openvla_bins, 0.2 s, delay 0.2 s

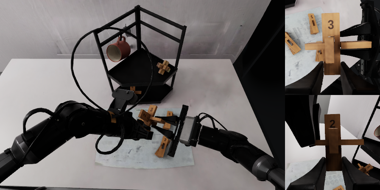R 49 92 521, -90 -25 35, 36 -89 30, 24. L 2 102 487, 62 24 74, 74 13 -66, 25. Camera 715, -1 -57 -82

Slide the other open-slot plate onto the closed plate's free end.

128 128 128 128 128 128 29 128 128 128 128 128 128 31
